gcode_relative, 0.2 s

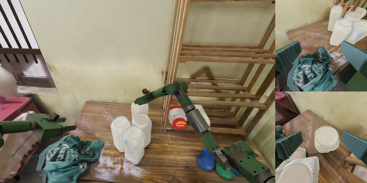R 807 -22 291, 59 46 -66, 61 -79 0, 86. L 589 351 308, 64 -45 -62, -58 -82 1, 86. Base. Camera 133 1 806, 83 0 -56, 0 -100 -1

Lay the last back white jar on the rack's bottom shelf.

T1 G91 G1 X1.4 Y2.2 Z-5.6 A0.0 B0.9 C-0.2 S45.6
